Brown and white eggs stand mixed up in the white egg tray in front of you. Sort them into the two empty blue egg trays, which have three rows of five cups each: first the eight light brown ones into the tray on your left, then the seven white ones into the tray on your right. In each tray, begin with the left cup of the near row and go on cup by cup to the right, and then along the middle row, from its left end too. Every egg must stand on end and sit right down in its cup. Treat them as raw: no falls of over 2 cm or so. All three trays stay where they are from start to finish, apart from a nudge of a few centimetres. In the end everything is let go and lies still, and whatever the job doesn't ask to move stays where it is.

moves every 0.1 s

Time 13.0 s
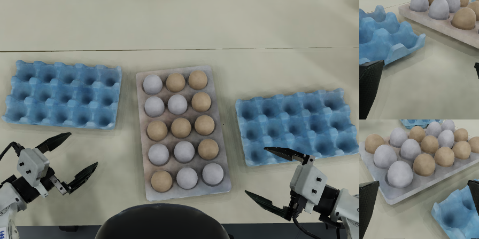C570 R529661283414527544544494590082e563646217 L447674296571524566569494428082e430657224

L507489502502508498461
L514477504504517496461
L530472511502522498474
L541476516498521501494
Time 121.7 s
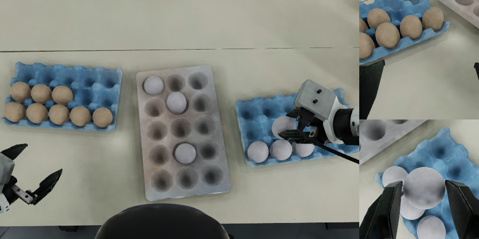C570 R546658304439575525549511587038e573616248 L432662288550549571583497444081e419601247

R563486494506508499490
R564492491505511498490
R549504494503513497490
R534514499503513497490
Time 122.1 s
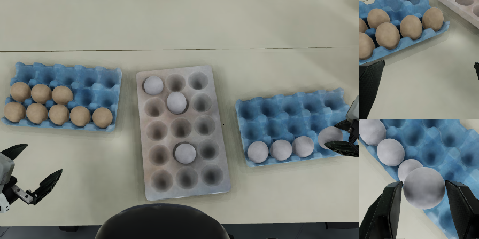C570 R565660299446578532560508580038e574613242 L432662288550549571583497444081e419601247

R517518504501512496490
R510518505499512495490
R504509505499508497490
R502502503500504499490
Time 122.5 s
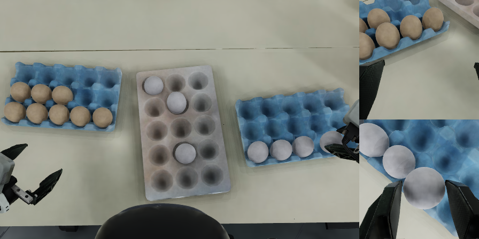C570 R568666300453581536568508573038e575614242 L432662288550549571583497444081e419601247

R503497503
R503495503
R503495503
R502495503
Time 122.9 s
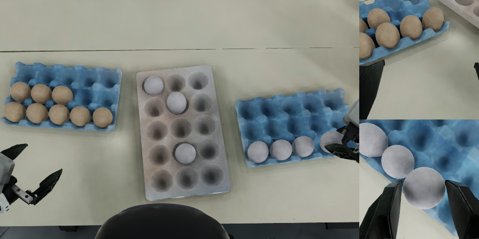C570 R568666300453581536569508572038e575614242 L432662288550549571583497444081e419601247

R502496503
R501496502
R501497502
hold
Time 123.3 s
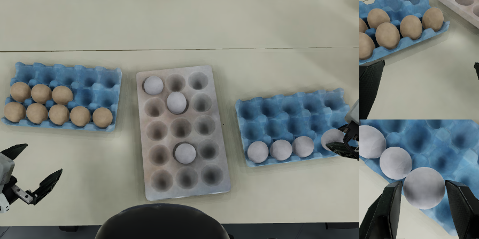C570 R568665301454580537569506572038e575614242 L432662288550549571583497444081e419601247

hold
hold
hold
R498505500
R497511500
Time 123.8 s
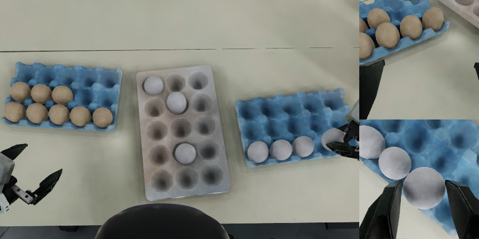C570 R568666301453580538569506572038e575615242 L432662288550549571583497444081e419601247

R497518499
R499523498
R501522497
R503518498
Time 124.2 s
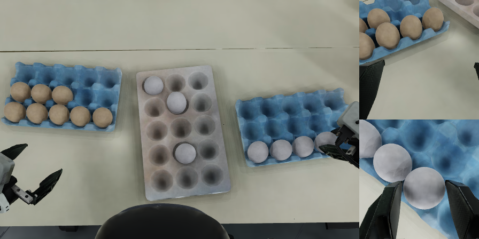C570 R567671301452579538569507572038e575618243 L432662288550549571583497444081e419601247

R503511498
R502507498
R501503499499499499514
R500503499499499499508
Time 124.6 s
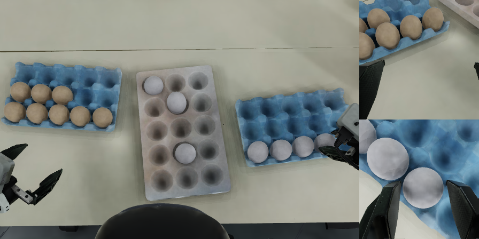C570 R568673301453580538569506572041e575620243 L432662288550549571583497444081e419601247

R500503498
R500504497
R499503497
R500502499
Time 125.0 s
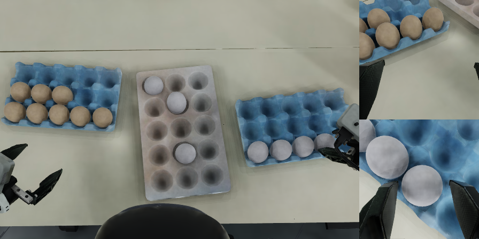C570 R568674301454580538569506572046e575620243 L432662288550549571583497444081e419601247

hold
hold
hold
R501492501
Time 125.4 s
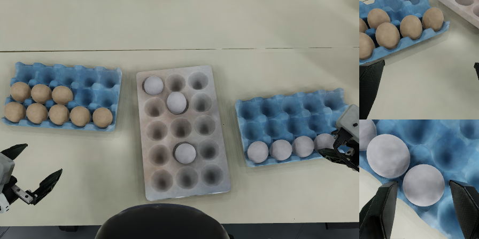C570 R568674301454580538569506572046e575619243 L432662288550549571583497444081e419601247

R501485502
R501476501
R499470502
R489475504502492504500
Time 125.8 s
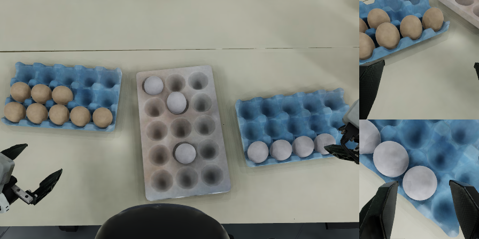C570 R568667301454581537568506573046e574616243 L432662288550549571583497444081e419601247

R480481506504484506500
R461490513505479507500
R448494517505478506500
R437499520503482505500
